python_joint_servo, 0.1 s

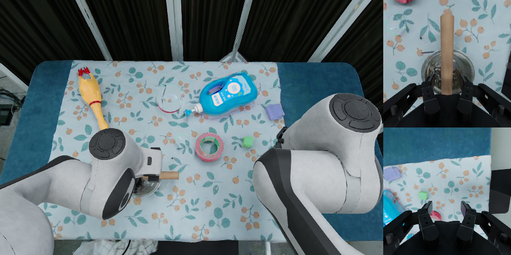R joints -1 -21 2 -152 0 133 50, 401 -246 222, 2 -1 -100, -100 8 -2, 60. L joints -7 -3 -8 -159 0 156 29, 374 152 92, 0 1 -100, -100 -2 0, 51. Camera 241 -16 844, 37 1 -93, 4 -100 0
right.servo_j([-0.017, -0.366, 0.031, -2.660, -0.001, 2.318, 0.881])
right.gripper.move(0.060)
left.servo_j([-0.124, -0.053, -0.132, -2.772, -0.003, 2.721, 0.506])
left.gripper.move(0.051)

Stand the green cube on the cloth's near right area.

right.servo_j([-0.017, 0.022, 0.062, -2.478, -0.003, 2.500, 1.022])
left.servo_j([-0.137, -0.268, -0.124, -2.745, -0.050, 2.473, 0.543])
